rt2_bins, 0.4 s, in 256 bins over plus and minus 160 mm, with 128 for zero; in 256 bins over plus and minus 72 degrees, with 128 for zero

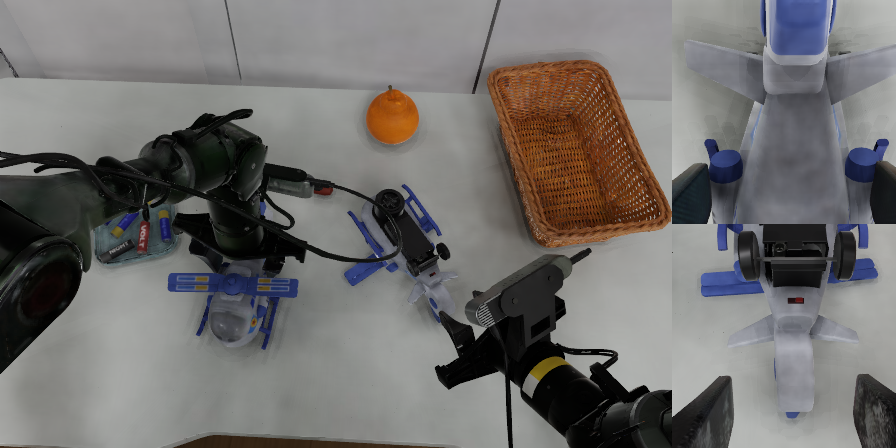R 274 -134 99, 66 47 -59, 58 -82 0, 45. L 323 141 68, -12 4 -99, -15 -99 -2, 68. Camera 16 0 761, 48 4 -88, 7 -100 0

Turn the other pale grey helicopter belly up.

0 128 128 128 128 128 128 139 128 128 128 128 128 128 186
